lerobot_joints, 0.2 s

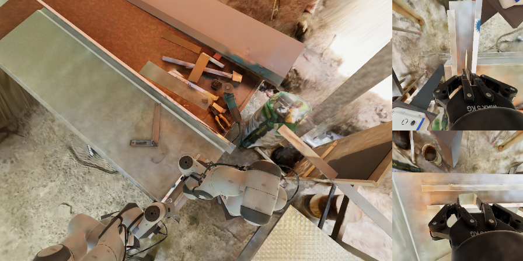R joints 44 -13 12 -173 15 156 7, 171 -134 66, -8 -1 -100, -59 81 4, 53. L joints -45 -19 -55 -173 -41 156 -4, 17 74 66, 0 0 -100, 82 58 0, 10. Camera 51 -142 1450, 26 -7 -96, -27 -96 0
{"right_j1.pos": 43.9, "right_j2.pos": -13.4, "right_j3.pos": 11.7, "right_j4.pos": -172.8, "right_j5.pos": 14.8, "right_j6.pos": 155.6, "right_j7.pos": 6.5, "right_grip.pos": 60, "left_j1.pos": -44.8, "left_j2.pos": -19.2, "left_j3.pos": -54.7, "left_j4.pos": -172.6, "left_j5.pos": -41.5, "left_j6.pos": 155.6, "left_j7.pos": -3.5, "left_grip.pos": 12}

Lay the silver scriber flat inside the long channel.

{"right_j1.pos": 43.8, "right_j2.pos": -11.3, "right_j3.pos": 11.3, "right_j4.pos": -173.0, "right_j5.pos": 15.0, "right_j6.pos": 158.0, "right_j7.pos": 5.8, "right_grip.pos": 15, "left_j1.pos": -42.0, "left_j2.pos": -15.0, "left_j3.pos": -57.2, "left_j4.pos": -172.5, "left_j5.pos": -40.2, "left_j6.pos": 159.8, "left_j7.pos": -4.3, "left_grip.pos": 0}
